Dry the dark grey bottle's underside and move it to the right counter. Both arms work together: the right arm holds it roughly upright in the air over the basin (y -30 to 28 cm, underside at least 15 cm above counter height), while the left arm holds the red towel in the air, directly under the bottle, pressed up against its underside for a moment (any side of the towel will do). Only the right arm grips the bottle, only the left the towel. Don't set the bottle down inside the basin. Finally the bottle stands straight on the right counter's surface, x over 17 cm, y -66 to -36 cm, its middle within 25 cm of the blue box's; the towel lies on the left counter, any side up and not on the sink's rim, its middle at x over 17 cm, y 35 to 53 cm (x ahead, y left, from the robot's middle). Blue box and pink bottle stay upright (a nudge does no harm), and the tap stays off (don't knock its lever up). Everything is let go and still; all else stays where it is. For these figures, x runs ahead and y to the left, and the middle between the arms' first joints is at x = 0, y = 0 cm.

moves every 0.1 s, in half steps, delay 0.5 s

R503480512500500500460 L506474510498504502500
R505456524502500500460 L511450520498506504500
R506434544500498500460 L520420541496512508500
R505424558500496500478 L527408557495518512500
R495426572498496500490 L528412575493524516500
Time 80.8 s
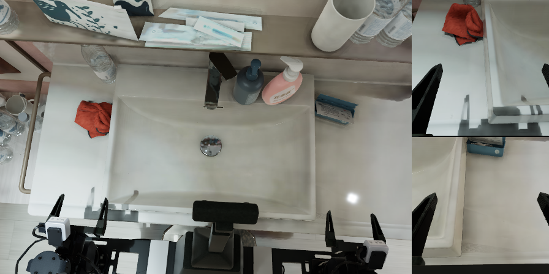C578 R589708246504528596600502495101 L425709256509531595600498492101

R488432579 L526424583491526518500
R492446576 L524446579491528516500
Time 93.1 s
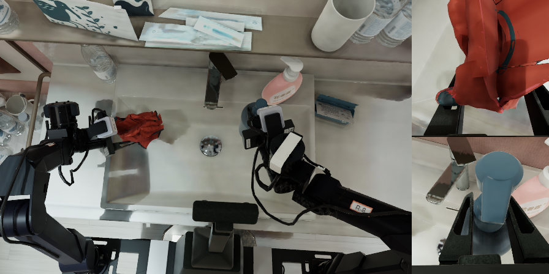C578 R527677305478539589597496526029 L454718300583547529528509404049

R493448486507492512490 L543518488500506494490
R489452488506492510490 L544514490500506494490
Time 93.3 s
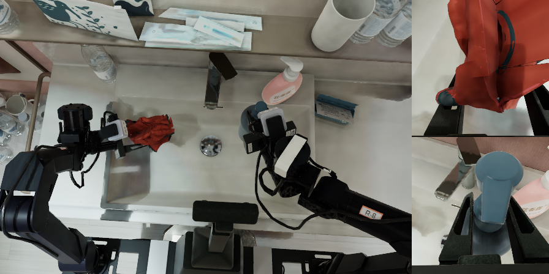C578 R527673303473539588595497531029 L462721297586544525524507403049

R479454487506488508490 L556514491500506492490
R471452481504484510490 L571516487500510490490
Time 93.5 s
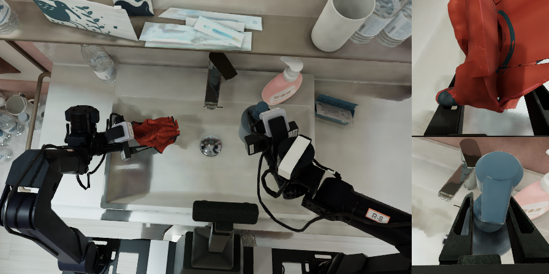C578 R525671301470540587594496535029 L467722297588542524523507403049

R482460491504492510490 L546514490500506494490
R478466493504492508490 L546508494502506494490
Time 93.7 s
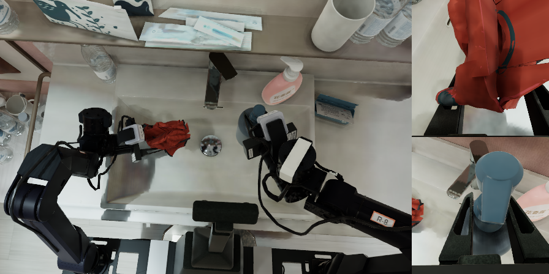C578 R524669299466539586592497538029 L473724295589540521520505402049

R467470490504488508490 L560504495500506490490
R459470486504486508490 L570504493500508490490
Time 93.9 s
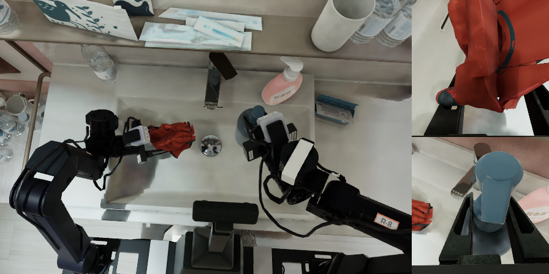C578 R522667298462539584591496542029 L478725295591537520520504402049

R472470491504492508490 L546506496502506494490
R478472495504494508490 L538500500504504494490
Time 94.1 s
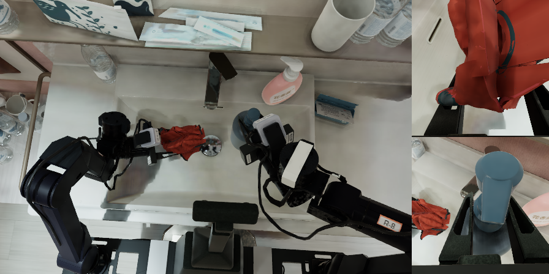C578 R520665296458539582589498546029 L484727293592535516516502401049

R480472497504494510490 L536496504504502494490
R480474495504494510490 L536496502504504494490
